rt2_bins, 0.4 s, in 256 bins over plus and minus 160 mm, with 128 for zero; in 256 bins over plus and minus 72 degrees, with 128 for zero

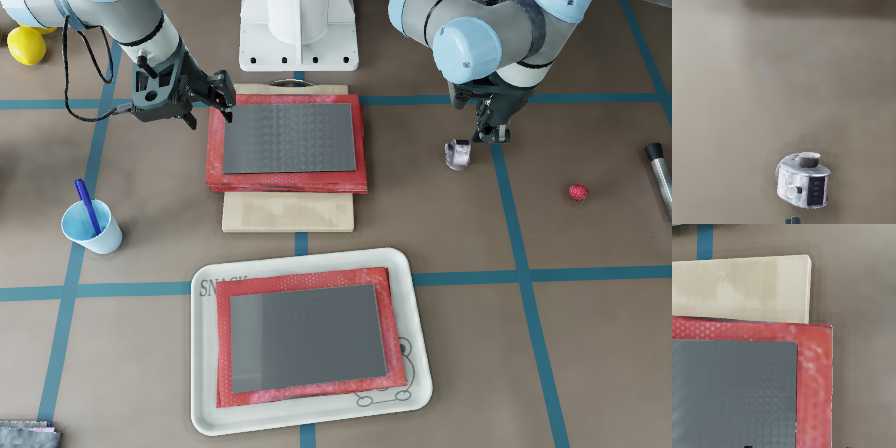R 327 -157 105, 1 26 -97, -1 -97 -26, 66. L 367 323 96, -1 0 -100, -100 0 1, 0. Camera 850 2 799, -41 7 -91, 6 100 5

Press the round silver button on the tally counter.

0 128 128 128 128 128 128 65 129 118 115 128 128 128 255
